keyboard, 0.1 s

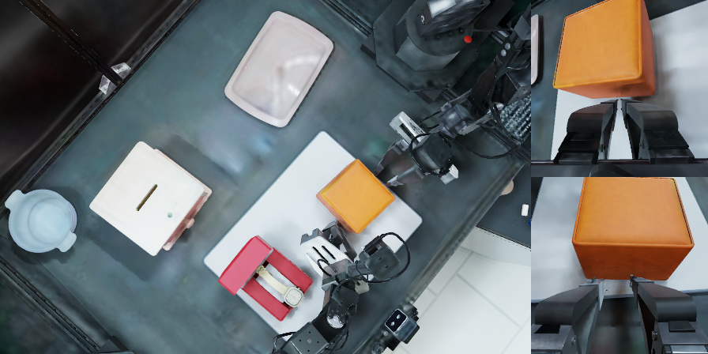R 230 804 82, -60 60 -53, -68 -4 73, 19. L 133 802 -18, 23 71 67, 64 41 -65, 2. Camera 848, 0 100 10, 100 0 0

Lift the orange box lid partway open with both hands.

R> d2 r4 s3 k1 x19 L> d3 r3 s2 i1 j1
